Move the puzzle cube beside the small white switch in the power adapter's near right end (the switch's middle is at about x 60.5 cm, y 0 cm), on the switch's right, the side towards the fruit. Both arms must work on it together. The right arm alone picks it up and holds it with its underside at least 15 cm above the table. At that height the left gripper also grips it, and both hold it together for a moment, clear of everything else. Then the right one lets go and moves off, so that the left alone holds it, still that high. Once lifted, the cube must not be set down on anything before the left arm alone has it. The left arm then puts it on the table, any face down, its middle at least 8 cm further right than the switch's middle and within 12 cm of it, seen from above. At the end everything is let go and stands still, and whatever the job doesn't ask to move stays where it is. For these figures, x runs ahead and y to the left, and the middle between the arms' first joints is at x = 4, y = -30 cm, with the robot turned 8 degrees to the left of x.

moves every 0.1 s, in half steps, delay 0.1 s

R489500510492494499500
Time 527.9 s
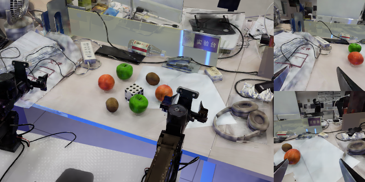C539 R549700483537505593592509462088 L399699525529509595596499471088

R478500521485486495500
R462494538474476491500
R450488548468470488500
R440490557463464486500
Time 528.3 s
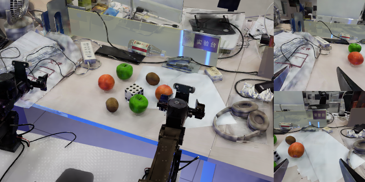C539 R544701488528518594596502471088 L399699525529509595596499471088

R437494560456462485500
R435502559452462485500
R435504559452460485500
R436508557454460486500
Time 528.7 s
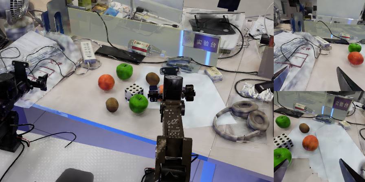C539 R534700498510540591599491493088 L399699525529509595596499471088

R434510556454460486500
R435512554452460485500
R435512553452458485500
R434516550449458486500
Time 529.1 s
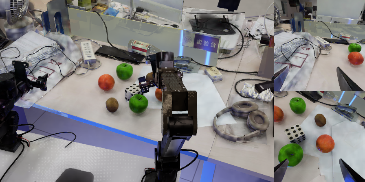C539 R522701510493566575597485521088 L399699525529509595596499471088

R434520545449458486500
R438528543449458486500
R438532541448458488500
R450536528455464489500
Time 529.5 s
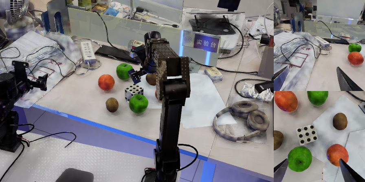C539 R510704522484586548586489549088 L399699525529509595596499471088

R460536517460468491500
R477528503470476493500
R485522495480484496500
R493510490487490499500
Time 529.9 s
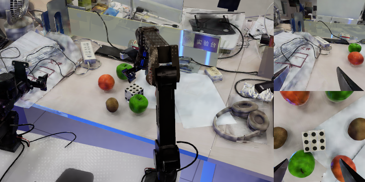C539 R502712528483596521574499567088 L399699525529509595596499471088

R494502493496494500500
R496498494
R498498495
R496498494
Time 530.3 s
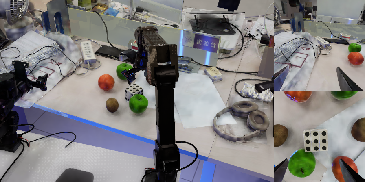C539 R502713528483597517572500569088 L399699525529509595596499471088

R498498495
R498498495
R497498497
R499498497
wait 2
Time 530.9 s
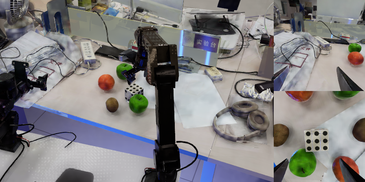C539 R502713528483597517572501569088 L399699525529509595596499471088

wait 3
R498518505496500498500
R493536512493498495500
R489568519491498492500
R490586522490498487500
R492584523493500490500
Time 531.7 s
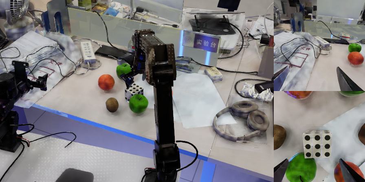C539 R500718529484598513571503570088 L399699525529509595596499471088

R494572519
R496554514
R498542510
R499528508
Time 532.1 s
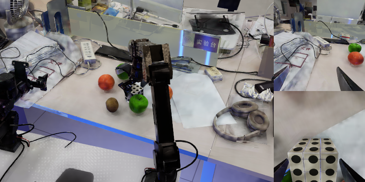C539 R498732531487599509570502571088 L399699525529509595596499471088

R501520507
R503514503501502498460
R504510502501502498460
R504508502501502498460
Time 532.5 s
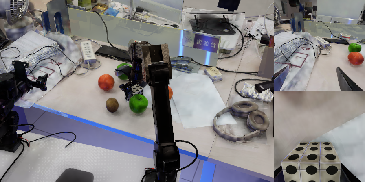C539 R498735532487599510570502571069 L399699525529509595596499471088

R503506503501502498460
R503506503501502498460
R503506503501502498460
R503504503
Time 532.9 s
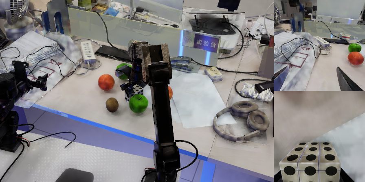C539 R498735532487599510570502571062 L399699525529509595596499471088

R503504503
R501504503
R501504503
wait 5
R501480503 L515490500501508503500
R500458500 L531480498501514507500
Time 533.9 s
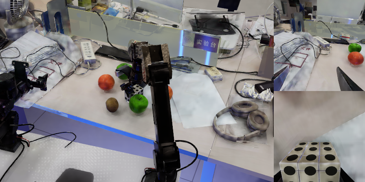C539 R498735532487599510571502571062 L399700525529510595596499471088

R496432498496504514490 L558458497506526511500
R487412494491506531490 L572442499511534516500
R479396493489510545490 L583436499511538520500
R475392491488512552490 L592432499511542520500
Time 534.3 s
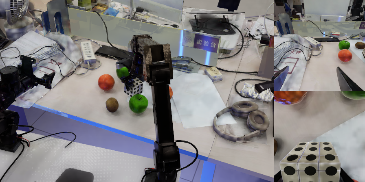C539 R497726534479597509572509569062 L410694525544513589589506455088

R468392493487514555490 L598436500511546520500
R458392492485512559490 L598440500511546520500
R451398496485512559490 L601444503513546521500
R450404495483512558490 L603448504513546521500
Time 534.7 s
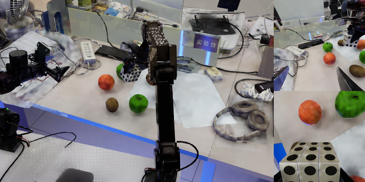C539 R494710536454588509572531562062 L426685525563517576574517435088

R442404498485512559490 L603458508511546520500
R437402503484512561490 L604466511511546520500
R441416505487510555490 L591482512507540518500
R446428503488510547490 L578492512506536516500
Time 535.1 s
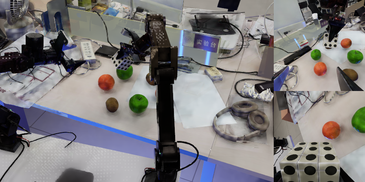C539 R484694539427567509562560551062 L447678528581524554547530417088

R458444501493506536490 L553500508506526511500
R466450498496502529490 L537502505506518507500
R477456492498500519490 L518498499504510502500
R487464490499498513490 L507494499502506501500
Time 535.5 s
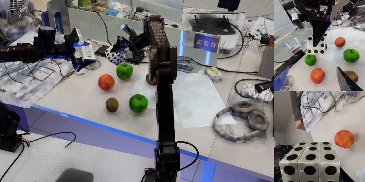C539 R478690541417555510553572544062 L456679531585529543533534412088

R490468487500498509490 L503490497
R492470488502496510490 L503492497
R492470488502496510490 L502496496
R493470486502496510490 L501496498
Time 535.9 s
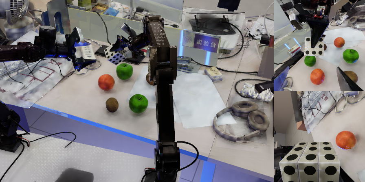C539 R477689541416554510553573543062 L457678530586529542531534411088

R496476489501496507490 L501496498
R496486494 L501496498
R499496497
hold
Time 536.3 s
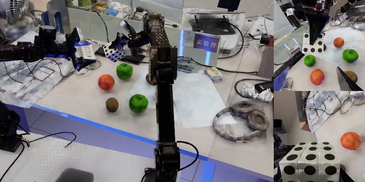C539 R477685540414551510549575545062 L457678530586529541531534411088

hold
hold
L518504510
L535510520
L560520533503500499500
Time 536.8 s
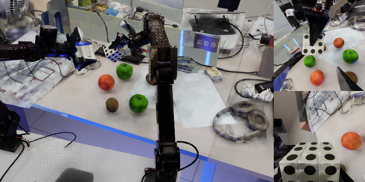C539 R476685540414551509549575545062 L459678531587530540530534411088

L574522541
L572518540
L563512536
L547506527
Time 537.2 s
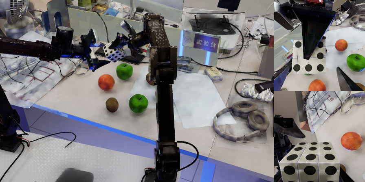C539 R476685540414551509549575545062 L472684537587530540528535411088

L534506522
L520502513
L513502510
L507498505503498499460
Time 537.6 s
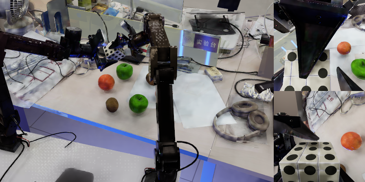C539 R477685540414551509549575545062 L478685540587529540529536411088

L502498505503498499460
L501498503500498500460
L501498503500498500460
L501498503500498500460
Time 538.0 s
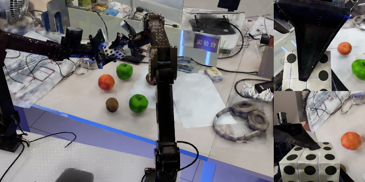C539 R477685540414550509549575545062 L478685541587529540529536411056

L501500503501498498460
hold
hold
hold
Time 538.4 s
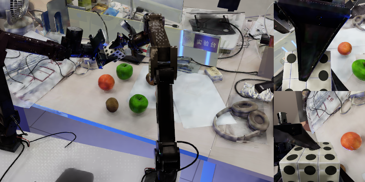C539 R477685540414550509549575545062 L479685541587529540529536411056

hold
hold
hold
hold
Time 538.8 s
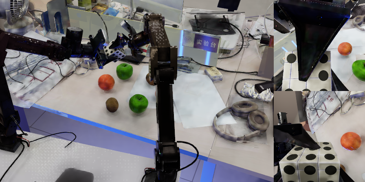C539 R477685540414551509549575545062 L479685541587529541530536412056

hold
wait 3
R501500498500500500527
R501500498500500500527
R505498498500500500523
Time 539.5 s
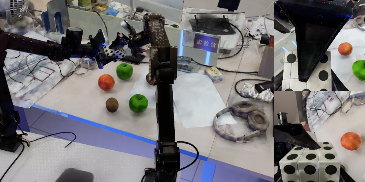C539 R476685540414550509549575545073 L479685541586529542530536412056

R513494499501502498506
R541482492
R563470486
R589468462508508492500
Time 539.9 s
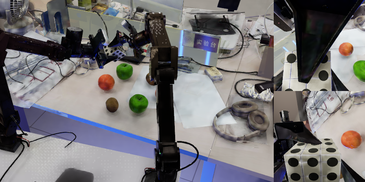C539 R479683539414551509549575544087 L479685541586528542531536412056

R604474441514516489500
R591486437518520484500
R570494445522518484500
R544508465515512487500
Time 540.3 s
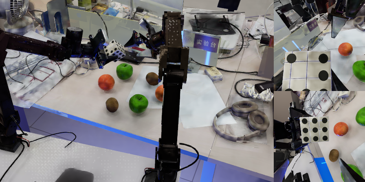C539 R496678528418553521557570543087 L479685541587528541530536412056

R533510480509508489500
R518508493506504492500
R512506499505502493500
R510504502504502495500
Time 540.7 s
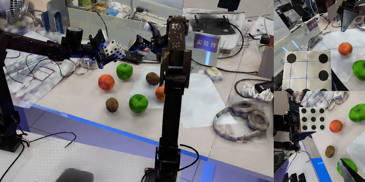C539 R500678523421555526561566544087 L479685541586529541530536412056

R510506502
R510504502
R508504501
R506502501
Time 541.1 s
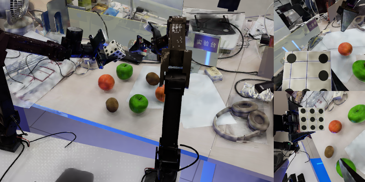C539 R500679524421555527561565544087 L479685541586529541530536412056

R504502502
hold
hold
hold
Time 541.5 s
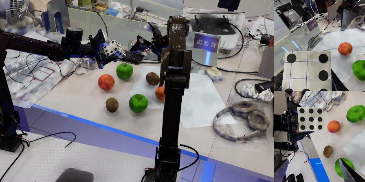C539 R501679524422556528562564545087 L479685541586529541530536412056

L493504521494492504490
L487510540486486507490
L477520573475474511490
L470530594467464516490
L464542607461456520490
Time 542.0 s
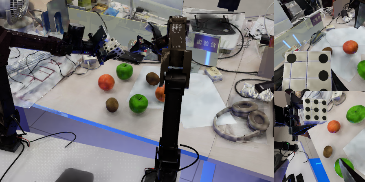C539 R501679524422556528562564545087 L477687550581537546537529412056

L461550609456454520490
L457562608454454519490
L457570603454454519490
L462584592455452522490
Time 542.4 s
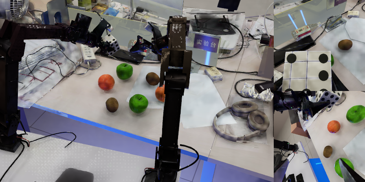C539 R501679524422556528562564545087 L470695571561558554558513420056

L464592582455452522490
L468592558461458520490
L473586536465464515490
L481562518475474511490
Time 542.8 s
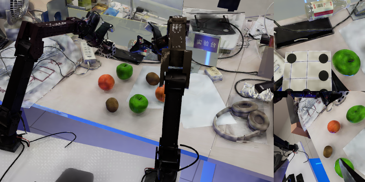C539 R501679524422556528562564545087 L465710585540576551575504434056

L487542510483482508490
L492518503491490505490
L495506502497494503490
L496500500
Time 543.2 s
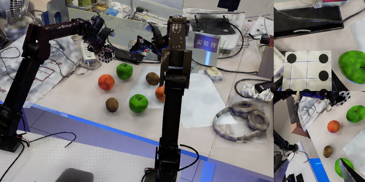C539 R501679524422556528562564545087 L463719588531584545582500443056

L496500500
L496502500
L496502500
hold
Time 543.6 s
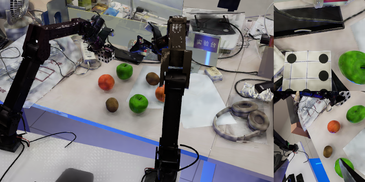C539 R501679524422556528562564545087 L463719588530584545583500444056

hold
hold
hold
L492512499
L482524496
